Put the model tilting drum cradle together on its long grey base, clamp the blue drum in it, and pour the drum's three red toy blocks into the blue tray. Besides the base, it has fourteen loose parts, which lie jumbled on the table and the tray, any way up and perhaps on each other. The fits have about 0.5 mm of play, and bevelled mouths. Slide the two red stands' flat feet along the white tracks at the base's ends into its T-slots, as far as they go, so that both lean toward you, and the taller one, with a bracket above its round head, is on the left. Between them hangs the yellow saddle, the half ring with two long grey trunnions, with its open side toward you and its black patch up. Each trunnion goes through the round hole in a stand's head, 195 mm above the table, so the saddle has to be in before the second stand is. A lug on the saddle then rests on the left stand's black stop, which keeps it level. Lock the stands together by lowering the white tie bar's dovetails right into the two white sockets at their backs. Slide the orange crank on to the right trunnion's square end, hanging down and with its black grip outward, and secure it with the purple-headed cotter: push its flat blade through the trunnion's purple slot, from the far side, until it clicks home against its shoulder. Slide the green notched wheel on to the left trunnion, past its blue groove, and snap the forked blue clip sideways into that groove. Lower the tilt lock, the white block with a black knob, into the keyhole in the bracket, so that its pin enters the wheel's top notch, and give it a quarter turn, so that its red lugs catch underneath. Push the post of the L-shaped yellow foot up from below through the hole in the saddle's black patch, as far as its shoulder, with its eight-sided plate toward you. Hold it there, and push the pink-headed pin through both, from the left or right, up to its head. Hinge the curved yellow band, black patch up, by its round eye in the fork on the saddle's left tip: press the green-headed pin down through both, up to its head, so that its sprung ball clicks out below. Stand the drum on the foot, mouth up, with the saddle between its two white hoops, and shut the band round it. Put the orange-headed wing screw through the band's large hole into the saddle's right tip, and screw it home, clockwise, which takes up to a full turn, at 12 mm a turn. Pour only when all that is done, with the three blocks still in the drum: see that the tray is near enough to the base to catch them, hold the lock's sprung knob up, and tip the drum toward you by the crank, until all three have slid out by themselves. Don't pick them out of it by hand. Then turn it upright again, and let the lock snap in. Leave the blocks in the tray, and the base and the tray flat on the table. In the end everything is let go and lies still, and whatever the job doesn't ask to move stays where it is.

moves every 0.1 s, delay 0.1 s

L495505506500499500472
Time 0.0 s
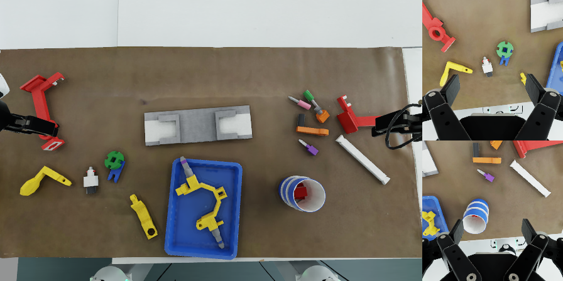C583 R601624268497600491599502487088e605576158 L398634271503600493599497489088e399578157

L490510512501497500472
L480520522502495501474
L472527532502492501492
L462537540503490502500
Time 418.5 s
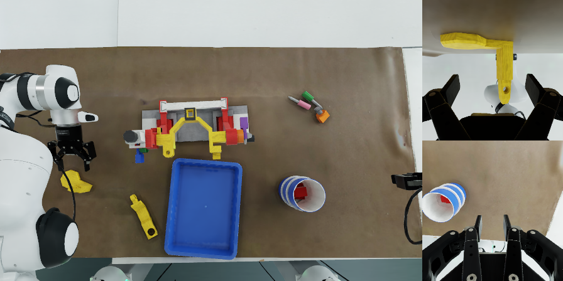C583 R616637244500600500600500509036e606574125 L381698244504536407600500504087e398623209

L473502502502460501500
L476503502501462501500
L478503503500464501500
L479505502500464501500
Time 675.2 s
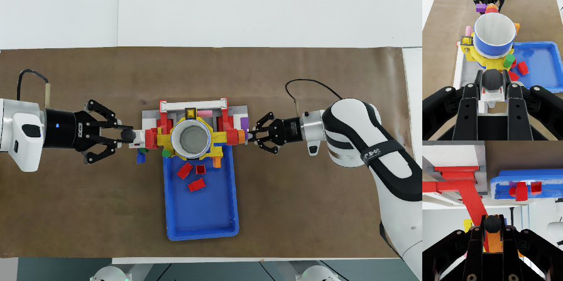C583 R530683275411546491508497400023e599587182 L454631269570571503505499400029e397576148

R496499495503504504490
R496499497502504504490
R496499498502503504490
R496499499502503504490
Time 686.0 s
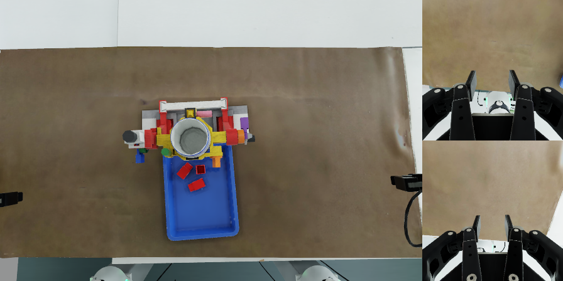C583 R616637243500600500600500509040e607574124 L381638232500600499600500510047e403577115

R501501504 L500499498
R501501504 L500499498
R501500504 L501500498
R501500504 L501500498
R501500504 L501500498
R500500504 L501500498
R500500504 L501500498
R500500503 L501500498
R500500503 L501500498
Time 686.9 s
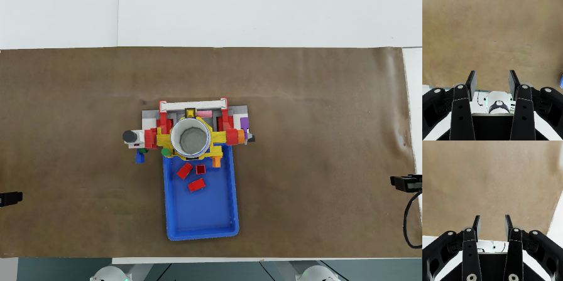C583 R616637243500600501600500509040e607574124 L381637232500600499600500510047e403577115

R500499503 L501500498
R500498503 L501501498
R500498502 L501502498
L501502499
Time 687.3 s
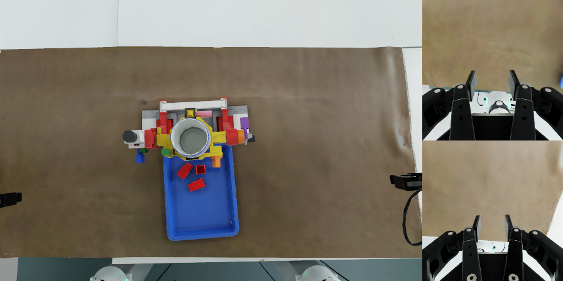C583 R616638244500600500600500509040e607574124 L381637232500600499600500510047e403577115

hold
R500500498
R500500498
R500500498
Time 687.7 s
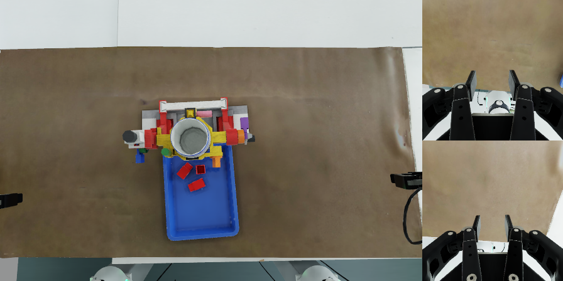C583 R616637245500600501600500509040e607574125 L381637231500600499600500510047e403578114

R500500498
R500500498
R499500498
R499500498
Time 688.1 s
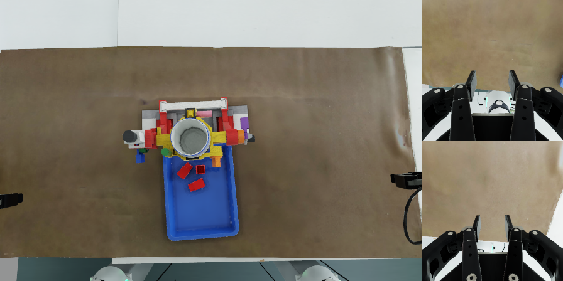C583 R616637245500600501600500509040e607574125 L381637231500600499600500510047e403578114

R499500498
R499500498
hold
hold
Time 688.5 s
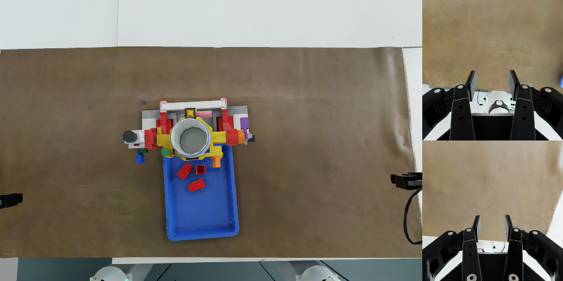C583 R616637244500600500600500509040e607574125 L381637231500600499600500510047e403578114

hold
hold
hold
hold
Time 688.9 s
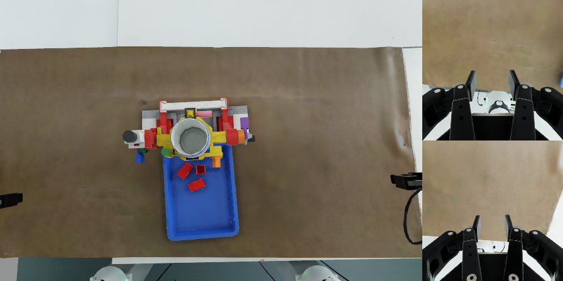C583 R616638244500600500600500509040e607574125 L381637231500600499600500510047e403578114

done
